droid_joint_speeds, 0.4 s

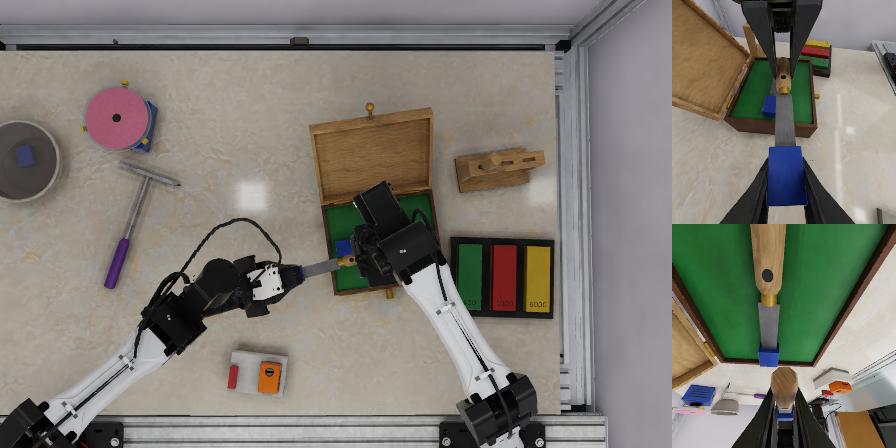R joints 30 122 113 -77 -17 105, 349 -147 130, -9 29 -95, -96 -26 1, 20. L joints -46 112 72 3 24 17, 316 -26 118, 21 -81 -55, -97 -26 1, 28. Camera 355 -94 1230, 5 -1 -100, 0 -100 1

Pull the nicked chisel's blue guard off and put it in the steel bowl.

[-0.07, -0.01, 0.04, -0.12, 0.20, 0.00, 1.00, 0.03, -0.01, -0.01, -0.24, -0.02, 0.00, 1.00]
